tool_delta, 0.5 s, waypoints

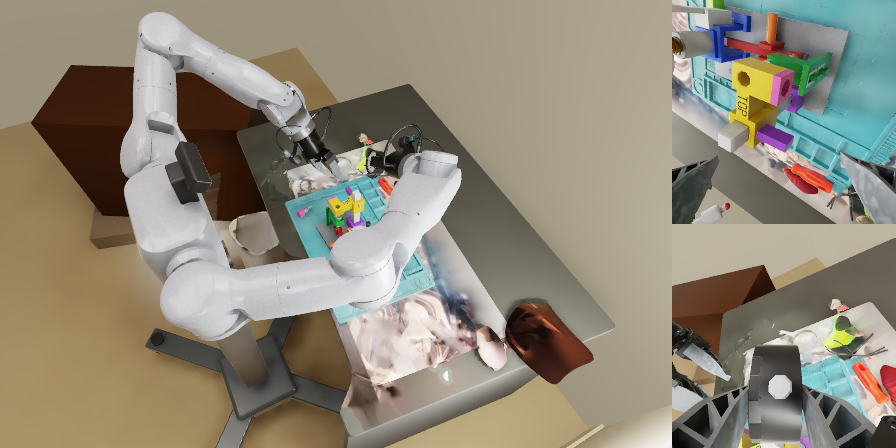R 117 820 783, -39 58 72, 91 37 19, 29. L -12 908 820, 50 84 -21, -53 49 69, 82. Camera 1118, 0 82 57, 100 0 0

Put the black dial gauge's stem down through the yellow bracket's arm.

R451404511488456453484 L535550504503538446501
